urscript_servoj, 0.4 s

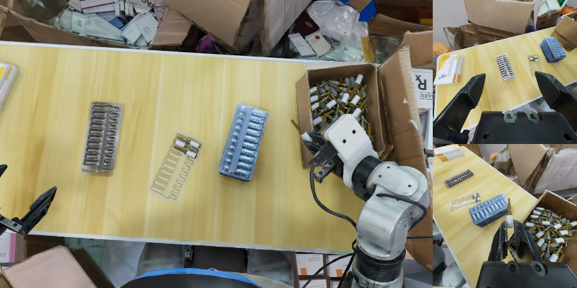R joints -10 -23 -13 -40 -22 65 81, 260 -155 150, 55 55 -63, 71 -71 -1, 9. L joints 35 44 73 -44 -42 64 -60, 166 281 207, 75 -32 -58, -37 -93 4, 81. Camera 113 -3 753, 22 1 -98, 4 -100 0
servoj([-0.1682, -0.4055, -0.2319, -0.7047, -0.3833, 1.1349, 1.4134]) # right
rq_move(227) # right
servoj([0.6102, 0.7754, 1.2769, -0.7668, -0.7385, 1.1140, -1.0482]) # left
rq_move(3) # left

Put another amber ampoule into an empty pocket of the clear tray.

servoj([-0.4541, -0.3197, 0.3968, -0.5830, -0.3627, 1.3693, 1.1346]) # right
rq_move(247) # right
rq_move(0) # left
